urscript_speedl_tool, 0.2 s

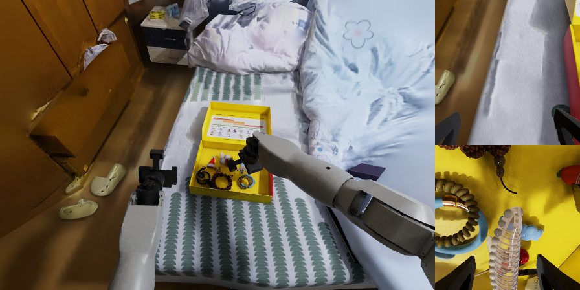R 127 823 501, -5 99 14, -36 -15 92, 58. L -226 719 430, -7 61 79, 99 11 1, 89. Base. Camera 875, -1 80 60, 100 1 0

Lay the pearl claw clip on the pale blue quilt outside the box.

speedl(in_tool([0.000, 0.000, 0.000, 0.00, 0.00, 0.00]), a=5) # right
rq_move(205) # right
speedl(in_tool([0.000, 0.000, 0.000, 0.00, 0.00, 0.00]), a=5) # left
rq_move(3) # left
set_base([0.000, 0.000, 0.00])
